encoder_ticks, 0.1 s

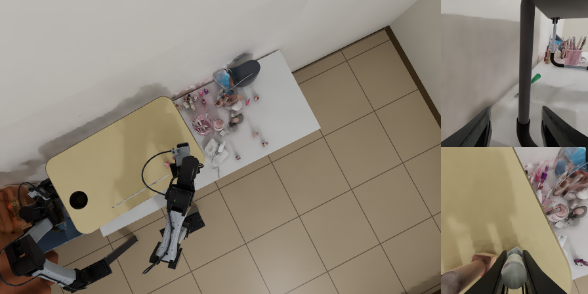R joints -42 81 98 -70 -17 -20, 283 -438 319, 63 -17 -76, -27 -96 -1, 15. L joints 2 127 54 79 65 -6, 459 118 124, 47 -88 4, -88 -47 1, 49. Camera 161 -524 1466, 8 -5 -100, -44 -90 1
1572,2968,3165,1252,1854,1817,15,2075,3494,2662,2947,2783,1979,49

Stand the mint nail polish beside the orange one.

1572,2968,3165,1252,1853,1816,33,2075,3494,2662,2947,2783,1979,50
